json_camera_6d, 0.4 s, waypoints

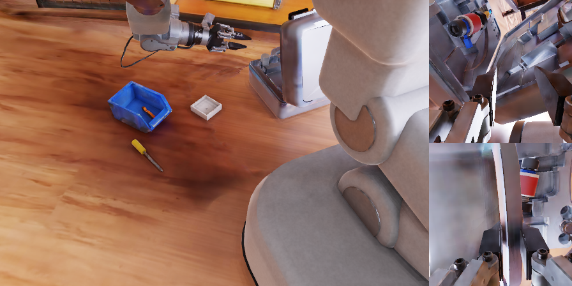R 361 -414 1061, -4 72 69, -38 -65 66, 14. L 96 -309 1087, 94 4 33, 32 -43 -85, 35. Camera 867, 0 -66 -75
{"right": {"position": [0.361, -0.414, 1.061], "rotation": [-0.925, 0.236, -0.297, -0.378, -0.647, 0.662], "gripper": 0.014}, "left": {"position": [0.096, -0.309, 1.087], "rotation": [-0.107, -0.904, 0.414, 0.319, -0.426, -0.847], "gripper": 0.035}}

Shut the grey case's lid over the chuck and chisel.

{"right": {"position": [0.353, -0.423, 1.083], "rotation": [-0.929, 0.232, -0.290, -0.369, -0.655, 0.660], "gripper": 0.009}, "left": {"position": [0.096, -0.309, 1.087], "rotation": [-0.107, -0.904, 0.414, 0.319, -0.426, -0.847], "gripper": 0.035}}
